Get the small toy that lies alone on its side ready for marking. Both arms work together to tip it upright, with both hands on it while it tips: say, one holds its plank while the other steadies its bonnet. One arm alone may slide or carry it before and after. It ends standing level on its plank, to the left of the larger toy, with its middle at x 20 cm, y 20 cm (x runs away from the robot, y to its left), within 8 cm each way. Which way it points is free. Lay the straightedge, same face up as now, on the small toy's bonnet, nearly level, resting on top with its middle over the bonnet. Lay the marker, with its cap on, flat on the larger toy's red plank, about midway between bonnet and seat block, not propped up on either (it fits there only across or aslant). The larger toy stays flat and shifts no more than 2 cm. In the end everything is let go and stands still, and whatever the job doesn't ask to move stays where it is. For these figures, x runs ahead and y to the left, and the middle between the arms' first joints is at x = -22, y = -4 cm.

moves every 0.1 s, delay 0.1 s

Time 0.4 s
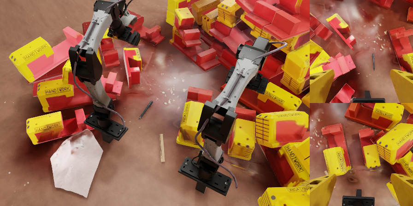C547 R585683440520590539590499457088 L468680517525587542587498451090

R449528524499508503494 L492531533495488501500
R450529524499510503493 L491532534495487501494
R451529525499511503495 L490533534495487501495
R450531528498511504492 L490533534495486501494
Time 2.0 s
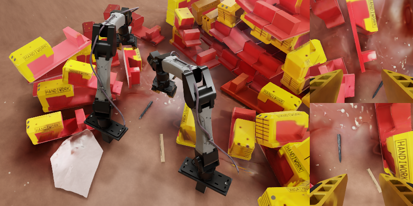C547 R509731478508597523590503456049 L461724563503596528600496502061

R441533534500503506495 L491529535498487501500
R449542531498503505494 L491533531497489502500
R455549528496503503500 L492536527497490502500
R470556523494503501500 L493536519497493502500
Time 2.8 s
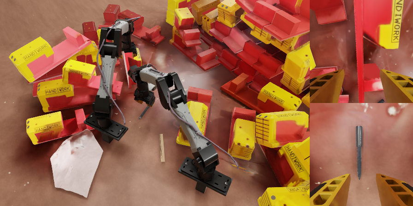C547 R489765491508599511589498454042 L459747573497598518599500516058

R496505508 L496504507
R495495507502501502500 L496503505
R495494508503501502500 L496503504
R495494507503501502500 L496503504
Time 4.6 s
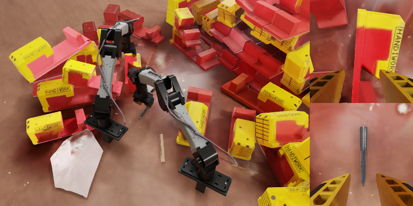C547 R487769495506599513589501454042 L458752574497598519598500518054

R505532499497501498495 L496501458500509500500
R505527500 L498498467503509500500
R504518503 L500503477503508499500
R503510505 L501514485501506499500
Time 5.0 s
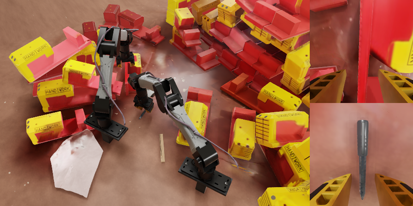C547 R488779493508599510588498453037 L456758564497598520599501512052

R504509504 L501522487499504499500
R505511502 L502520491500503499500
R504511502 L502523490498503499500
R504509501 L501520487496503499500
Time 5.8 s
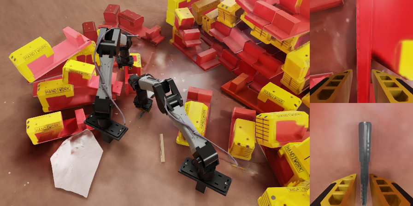C547 R487781495506599512588500453012 L456764564497597524600501510016

R506507498498500499495 L502511487495502499491
R506507499498500499495 L503511487495502499492
R506507498498500499495 L502511487496502499492
R503493501501500500490 L505501488496501499490
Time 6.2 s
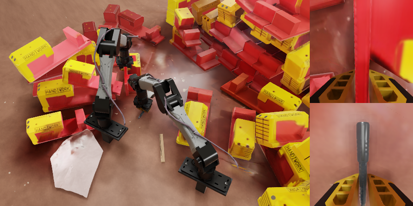C547 R487781495506599512588500453012 L456764564497597524600501510016

R501480502503500501490 L508492489495501500490
R498457506507500504490 L512479491496502500490
R495434509511500506490 L517466494497503499490
R494411514515497508490 L526460496499508498490
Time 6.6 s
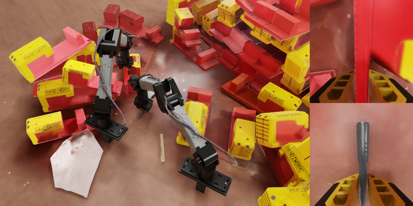C547 R488779494506599512588501453012 L456763561494598518600504509016

R493396519519493510490 L535454500502513496490
R505404516517483508490 L541455503505519494490
R519420510513475505490 L546457503507525494490
R531449503507468500490 L549457503508530493490
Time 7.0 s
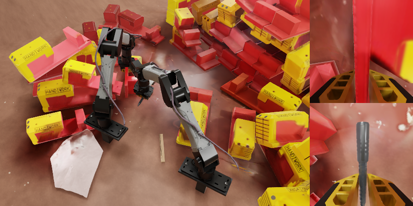C547 R489752500494596529592516463012 L459762557493599512600507502016

R535467499503463497490 L552457502508532492490
R534477496502460496490 L551456501508532491490
R531478494502458496490 L549455501509531490490
R530475494503457496490 L547454501509530490490
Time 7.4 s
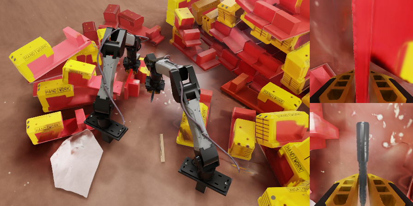C547 R503750500490597523599512494012 L468763553496599510597506476016

R529472495504457497490 L547452502509530490490
R530472495504457497490 L547451501510529489490
R530474495504457497490 L547451501510528489490
R530475495504457497490 L545451498510528488490
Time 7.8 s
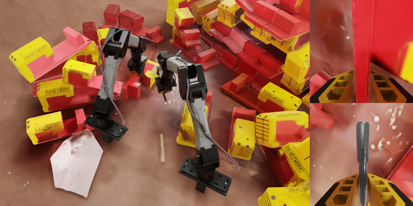C547 R516749499487598516595508530012 L475763549499600507588505453016

R530474497505457498490 L545450497510528487490
R530472500506457498490 L545450494509529487490
R529470504507457499490 L545449493509529487490
R529470507508457499490 L544449491510528486490
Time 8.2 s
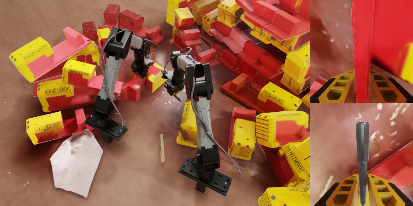C547 R529747496487599506578507563012 L481763543501600505575502434016

R529475506507457499490 L544449489510528486490
R532484503505458498490 L542449487509528485490
R535492502504458498490 L541448488510527485490
R539506500501465499490 L540448487510527485490
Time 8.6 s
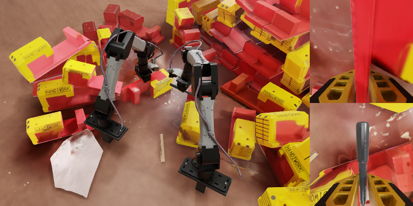C547 R541743497487599503550504587012 L486763534503600501557499418016

R542516498499471500490 L540449487510527484490
R540522497497480502490 L539456490510524484490
R537524496497486502490 L538464494510522484490
R528519498498490503490 L534470503509515484490
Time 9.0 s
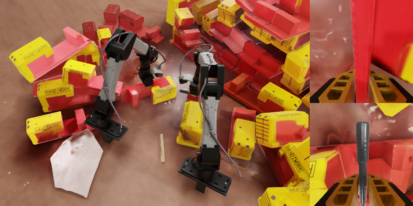C547 R555751495487599495533509594012 L490763526505600499539497408016

R521514499499493503490 L531477507508511485490
R509504502501494502490 L530476509507509485490
R501497503502495502490 L529476508507509485490
R496492504503496502490 L529476509506509485490
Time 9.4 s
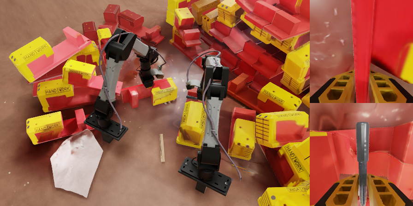C547 R563758493486599491528513595012 L490763525506600501536498407016

R495491504503497501490 L529476509506509486490
R495492504502498501490 L529476509506509486490
R495492503502498501490 L529476509506509486490
R496492504502498501490 L529476509506509486490
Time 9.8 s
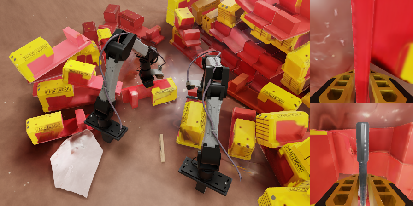C547 R563757494486599491527512595012 L490763525506600501536499407016

R497494502 L529476509506509486490
R497494502 L528476508505509486490
R498496501 L525477506504506488490
R499496501 L519478506502501490490
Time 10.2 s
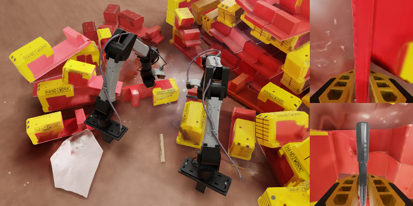C547 R563757494485599492526512596012 L494763525510599503527500404016

R500496501 L513479507502498492490
R500496501 L509482507502496494490
R500496501 L505486507502496497490
R500497501 L501491507501496499490
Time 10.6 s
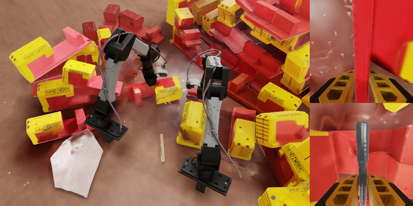C547 R563757494485598491526512596012 L498759526519598503524499403016

R500497501 L498496505501496501490
R500497501 L497499502500497501490
R500497501 L496501500
R500497501 L496501501
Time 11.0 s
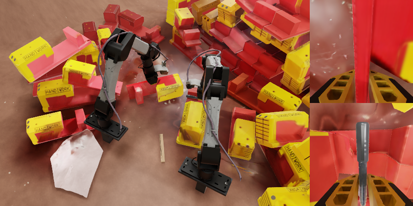C547 R563757494485598491526512596012 L499757527520598504527499404016

R500497501 L497501501
R500497501 L497501501
R500497501 L498501500
R500497501
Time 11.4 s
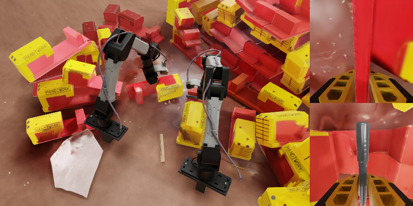C547 R563756494485598492526512596012 L499758527519598505527499404016

R500498501
hold
hold
hold
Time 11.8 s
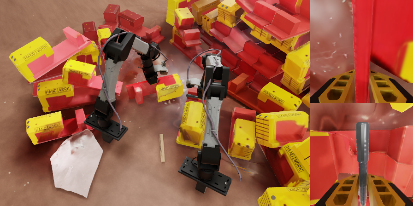C547 R563756494485599492526511596012 L498758527519598505527499404016

hold
R499510499 L498505498
R498520498 L497510497
R496532494 L495515495
R494541488496501501490 L493519491
R493542486495501501490 L490521487496500502490
R493542485495501501490 L490521487496500503490
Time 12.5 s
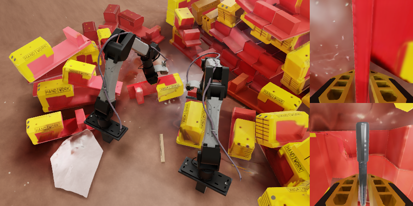C547 R563762496486599497526507596012 L499759528521598507527502404016

R493540484494501501490 L491521489497500502490
R493538483493501501490 L490523488496500502490
R493535484493501501490 L489524486496500503490
R494536483492502501490 L488526485495501503490
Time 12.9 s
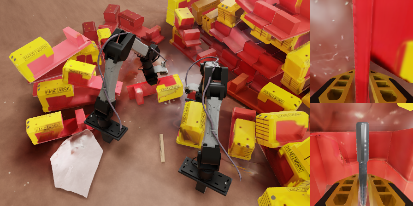C547 R562766497486599499525504597012 L499760528522597509528503404016

R494536482491502501490 L487528484495501504490
R495538482491502501490 L486529484494501504490
R495538481491501501490 L485531483494501505490
R496537481491501501490 L484533482494501505490
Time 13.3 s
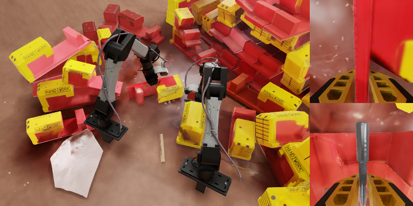C547 R561768497486599500526504597012 L500760528523597510528503404016

R496534481491501501525 L483532482494501506540
R496533481491501501525 L483531482493501506540
R496532481492501501518 L480531481493501508525
R496531482492501501500 L476535480492501510500
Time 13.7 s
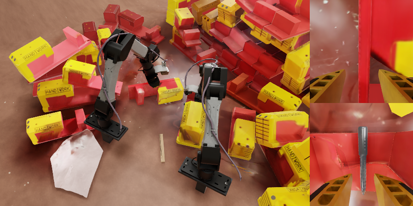C547 R561769497486599499526504597035 L502759529529595511528503404054

R496531481491501501500 L475537480492501512500
R496529482491501501500 L474537480492500512500
R496516488492501501500 L478524484493500512500
R498495497495501501500 L484508489494500510500
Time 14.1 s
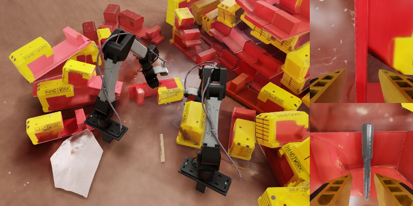C547 R561774494485599495526509596036 L500761527527596509527501404054

R500463507 L493487497496500507500
R501443514503501500500 L501469507500500504500
R501432518506500500500 L508456517504500501500
R501425519508500499500 L511450519506500500500
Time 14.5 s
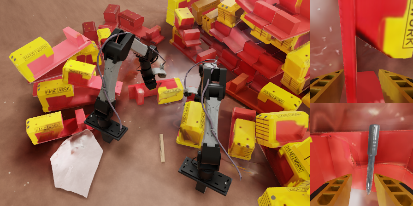C547 R560767491484598485526519595036 L496758523519598500527495404054

R501438521510500499500 L509466515505500500500
R501455520511500499500 L505483511504500500500
R501471514508500499500 L501496506
R501478509506501499500 L500499504
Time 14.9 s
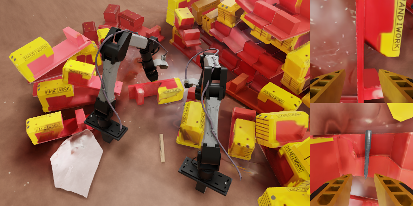C547 R560756493484598487526517595036 L498747526521598504527498404054

R501478510506501499500 L501499503
R501478510506500499500 L501499503
R501480509506500499500 L501499504
R501484506505500500500 L501499504
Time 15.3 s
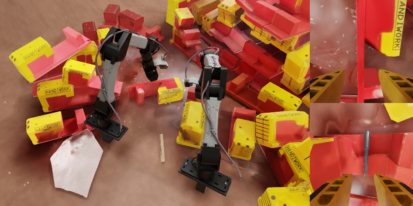C547 R560753495484598490527514595036 L498747527520598505527499404054

R501491503 L500500502
R501497501 L500502500
R501502499 L500503499
R501503500 L500503499
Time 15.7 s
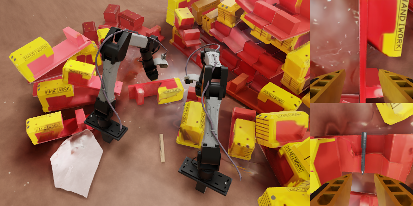C547 R560750496484599493527511596036 L498746528520598506528500404054

R501503499 L500503499
R501503499 L500502499
R501503499 L500502499
R501503499 L500503499
R500502499 L500502499
R500502499 L500502499
R500502499 L500502499
R495502500501503501500 L499502498503495499500
R490502500502507502500 L497502496506491497500
R482501499503514504496 L491503490509483495500
R475496498505519505500 L487497484512478493500
R468492499506522506494 L486490486515474491505
